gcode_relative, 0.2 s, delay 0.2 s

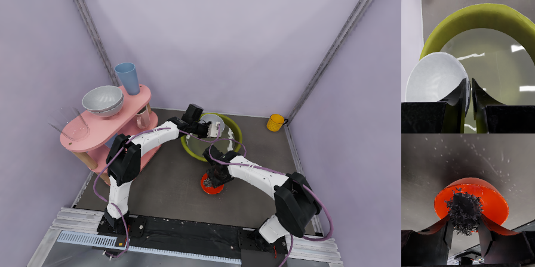R 222 -79 64, 18 -1 -98, -85 -50 -15, 36. L 434 -65 159, 22 -81 -54, -88 7 -47, 7. Camera -87 -35 827, 62 4 -79, 9 -100 2

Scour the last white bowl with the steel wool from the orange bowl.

T1 G91 G1 X0.0 Y-0.3 Z-2.9 A0.0 B0.0 C0.0 S0.0
T2 G91 G1 X0.0 Y0.0 Z0.0 A0.0 B0.0 C0.0 S0.0
